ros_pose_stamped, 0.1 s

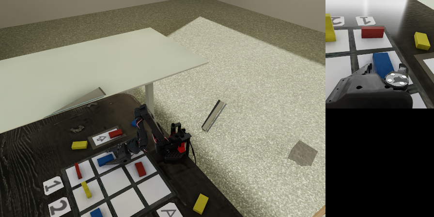R 222 -71 20, 86 -25 -44, -21 -97 13, 45. Camera 278 481 703, -36 -68 -64, -88 47 0
pose: {position: {x: 0.2217, y: -0.0706, z: 0.0196}, orientation: {x: 0.847, y: -0.057, z: 0.517, w: 0.111}}
gripper: {position: 0.0449}

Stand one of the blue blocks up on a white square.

pose: {position: {x: 0.2238, y: -0.0714, z: 0.0136}, orientation: {x: 0.847, y: -0.057, z: 0.517, w: 0.111}}
gripper: {position: 0.0462}
